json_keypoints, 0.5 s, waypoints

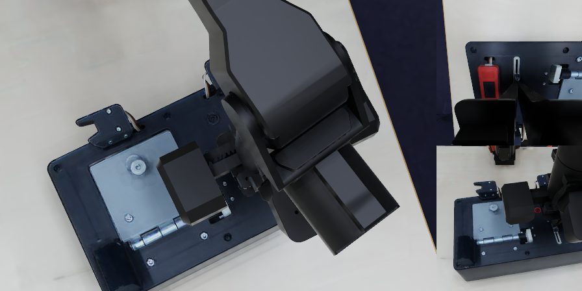R 290 105 97, 0 0 -100, 17 -98 0, 0. Camera 405 27 764, -21 6 -98, 28 96 0
{"arm": {"points": [289.8, 104.8, 216.6, 287.9, 115.0, 96.6, 291.4, 95.3, 96.5]}}

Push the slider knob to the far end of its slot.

{"arm": {"points": [308.8, 109.6, 217.1, 307.4, 119.2, 97.1, 311.2, 99.5, 97.1]}}
